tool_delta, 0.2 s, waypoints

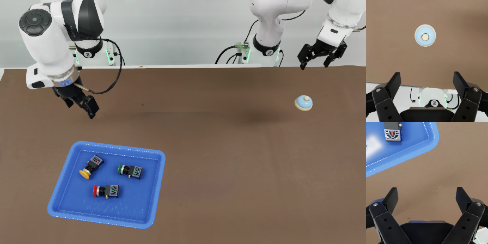R -317 726 524, 0 100 1, -87 0 49, 87. L 475 724 724, -1 100 2, -99 -1 -14, 87. Camera 884, 1 83 56, 100 -1 0

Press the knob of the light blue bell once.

R500500500500500500501 L469505488501502499501
